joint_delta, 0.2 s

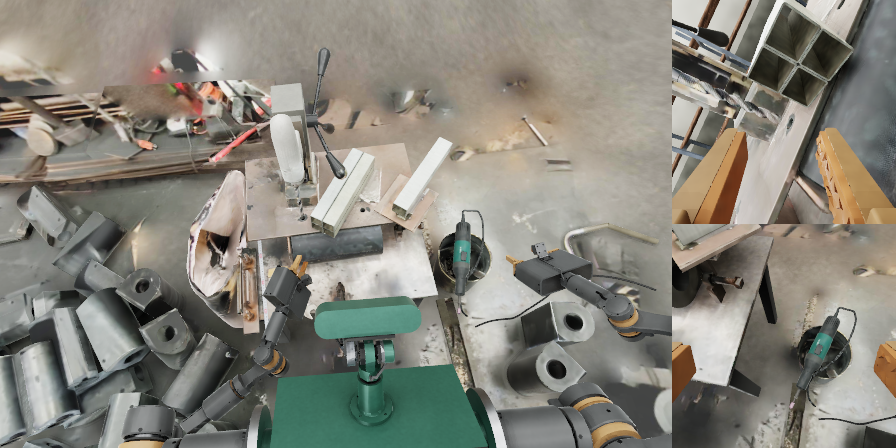R joints 90 20 83 128 -19 -26 -61, 408 -452 332, 71 23 -67, 26 -96 -6, 69. L joints -118 -83 149 -115 70 41 -1, 473 137 234, 92 -36 -13, -29 -42 -86, 26. Camera 35 44 1333, 45 -1 -89, -7 -100 -2

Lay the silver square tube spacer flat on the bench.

R500500500500500500500501 L448535503527492439561497
